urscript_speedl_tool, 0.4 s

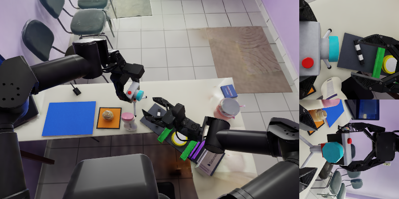R -7 774 358, -75 26 61, 63 0 78, 73. L -81 767 417, 30 94 -14, -44 0 -90, 90. Camera 919, 0 89 45, 100 0 0

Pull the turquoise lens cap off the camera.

speedl(in_tool([0.000, 0.000, 0.000, 0.00, 0.00, 0.00]), a=5) # right
rq_move(72) # right
speedl(in_tool([0.009, 0.005, 0.026, -0.11, -0.01, 0.31]), a=5) # left
rq_move(133) # left
